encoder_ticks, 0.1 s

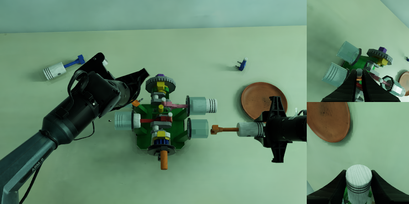R joints -5 84 -42 25 39 65, 290 -275 118, 34 24 -91, -94 3 -34, 40. L joints -36 96 -79 13 52 -76, 354 84 223, 47 -13 -87, 46 -81 36, 10. Camera 18 12 855, 44 0 -90, -2 -100 -1
1989,3004,1566,2329,2495,2793,40,1634,3137,1150,2195,2645,1183,10

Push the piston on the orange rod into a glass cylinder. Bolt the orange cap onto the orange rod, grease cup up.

1987,3005,1564,2331,2495,2788,0,1547,3116,1187,2328,2661,1137,0
